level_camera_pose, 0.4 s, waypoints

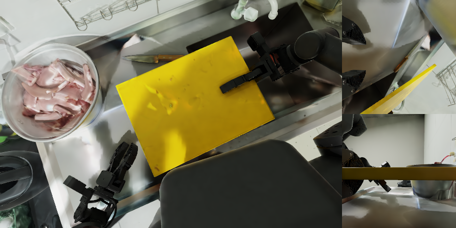R 176 633 182, -90 0 -43, -1 100 2, 8. L -149 712 -6, 38 30 87, 71 -70 -7, 46. Camera 780, 0 99 15, 100 0 0
R544658296410500457499600502008 L463678249538530587571430493046

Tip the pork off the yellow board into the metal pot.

R551684291409500458500600500000 L463678249538530587571430493044
